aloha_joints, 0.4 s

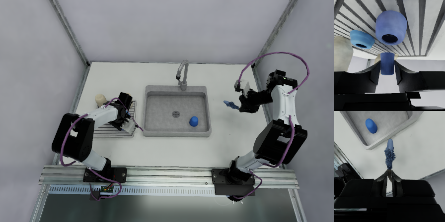R joints -21 89 80 -76 -35 -81, 286 -343 183, 27 51 -82, 88 -48 -1, 11. L joints -17 88 44 -32 -23 104, 303 318 58, 31 32 -89, -86 50 -12, 42. Camera -169 15 931, 50 0 -86, 1 -100 1
[-0.292, 1.532, 0.761, -0.564, -0.409, 1.823, 0.46, -0.370, 1.553, 1.397, -1.334, -0.611, -1.413, 0.12]

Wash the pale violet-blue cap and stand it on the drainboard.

[-0.293, 1.530, 0.730, -0.564, -0.440, 1.830, 0.00, -0.370, 1.553, 1.397, -1.334, -0.611, -1.413, 0.00]
